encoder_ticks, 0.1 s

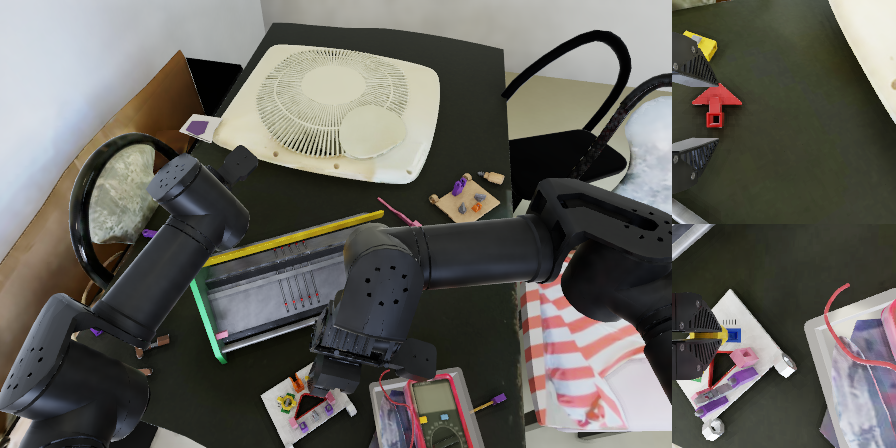R joints -85 -13 92 -97 57 -70 45, 306 91 54, 8 25 -97, -96 29 0, 5. L joints -69 28 -61 -70 2 74 -38, 677 261 60, 46 12 -88, -62 -66 -41, 50. Camera 142 78 750, 57 -8 -82, -13 -99 0
1082,1902,3094,943,2692,1257,2565,5,1263,2363,1351,1256,2074,2892,1613,50

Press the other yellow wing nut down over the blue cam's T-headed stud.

1092,1902,3096,947,2709,1256,2555,0,1263,2363,1351,1256,2074,2892,1613,50
